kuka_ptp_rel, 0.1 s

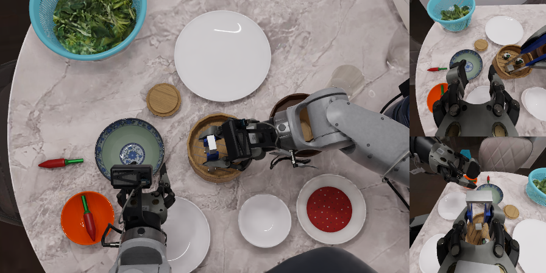R joints -69 -42 58 -104 -47 -41 17, 392 -69 190, 27 90 -34, 96 -28 1, 42. L joints 37 -45 -3 -122 32 52 -15, 412 44 179, 78 -38 -50, -44 -90 0, 46. Camera 225 19 1153, 20 -10 -98, -46 -89 0

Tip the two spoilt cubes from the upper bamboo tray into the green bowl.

R: PTP_REL {A1 0.03, A2 0.17, A3 -0.25, A4 -0.05, A5 -0.57, A6 0.33, A7 -0.51}
R: GRIP(22.3)
L: GRIP(46.4)
